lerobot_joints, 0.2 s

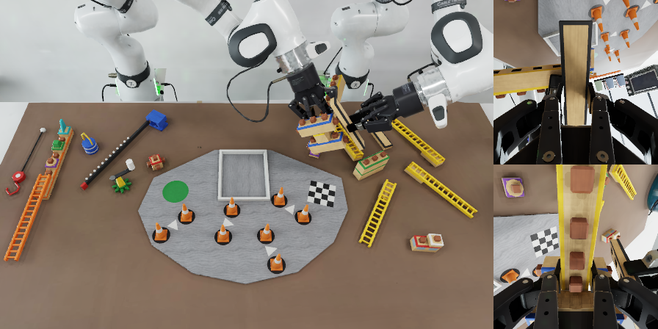R joints 14 17 41 -113 -54 162 -59, 420 201 201, 46 48 -75, 23 75 62, 33. L joints 5 -12 -2 -133 -56 103 -45, 457 256 244, -2 -80 -60, 96 -18 21, 31. Camera 1055 -45 890, -59 4 -81, 3 100 3
{"right_j1.pos": 14.3, "right_j2.pos": 17.4, "right_j3.pos": 40.6, "right_j4.pos": -112.8, "right_j5.pos": -54.0, "right_j6.pos": 162.4, "right_j7.pos": -59.2, "right_grip.pos": 37, "left_j1.pos": 5.1, "left_j2.pos": -12.4, "left_j3.pos": -2.4, "left_j4.pos": -133.1, "left_j5.pos": -55.7, "left_j6.pos": 102.6, "left_j7.pos": -45.4, "left_grip.pos": 36}

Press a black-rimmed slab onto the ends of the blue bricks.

{"right_j1.pos": 14.3, "right_j2.pos": 17.4, "right_j3.pos": 40.6, "right_j4.pos": -112.8, "right_j5.pos": -54.0, "right_j6.pos": 162.4, "right_j7.pos": -59.2, "right_grip.pos": 0, "left_j1.pos": 4.8, "left_j2.pos": -11.6, "left_j3.pos": -2.5, "left_j4.pos": -133.4, "left_j5.pos": -58.5, "left_j6.pos": 104.5, "left_j7.pos": -44.5, "left_grip.pos": 0}
